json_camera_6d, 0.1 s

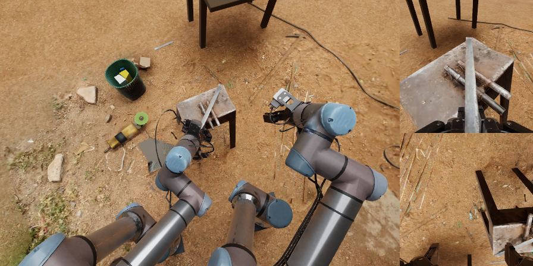R 294 -80 787, -11 -16 98, -96 27 -6, 88. L 6 -27 935, 25 -38 89, 93 35 -11, 20. Camera 930, 0 -32 -95
{"right": {"position": [0.294, -0.080, 0.787], "rotation": [0.253, 0.949, 0.186, -0.961, 0.269, -0.065], "gripper": 0.088}, "left": {"position": [0.006, -0.027, 0.935], "rotation": [0.270, -0.853, -0.447, 0.928, 0.354, -0.113], "gripper": 0.020}}

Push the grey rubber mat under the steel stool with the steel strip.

{"right": {"position": [0.294, -0.080, 0.787], "rotation": [0.253, 0.949, 0.186, -0.961, 0.269, -0.065], "gripper": 0.088}, "left": {"position": [0.007, -0.024, 0.943], "rotation": [0.271, -0.852, -0.447, 0.928, 0.355, -0.113], "gripper": 0.000}}
